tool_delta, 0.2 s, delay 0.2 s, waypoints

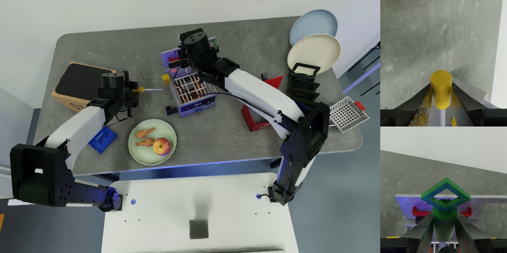R -17 545 511, -31 50 81, 94 0 35, 22. L -221 679 440, 15 70 70, 7 -72 69, 20. Camera 801, -1 92 38, 100 2 0

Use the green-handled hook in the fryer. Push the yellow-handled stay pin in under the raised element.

R500499500500500499478 L501509496493500470480
